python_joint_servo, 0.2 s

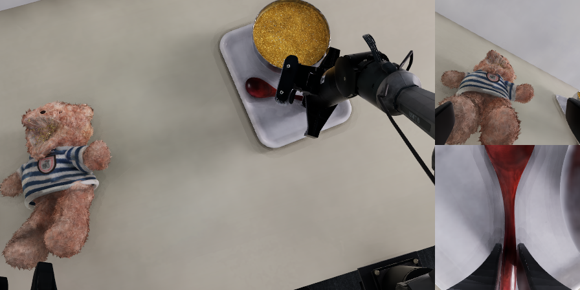R joints 3 111 -58 10 30 -64, 368 -258 23, 19 8 -98, 85 -52 12, 12. L joints 3 -2 1 -35 23 1, 177 260 192, 95 -17 -25, 0 -83 56, 99. Camera 153 -9 798, 22 -7 -97, -27 -96 1
right.servo_j([0.055, 1.944, -1.019, 0.168, 0.518, -1.113])
right.gripper.move(0.012)
left.servo_j([0.061, -0.031, 0.023, -0.609, 0.394, 0.017])
left.gripper.move(0.099)

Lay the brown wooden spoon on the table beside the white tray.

right.servo_j([0.056, 1.919, -1.012, 0.162, 0.534, -1.106])
right.gripper.move(0.000)
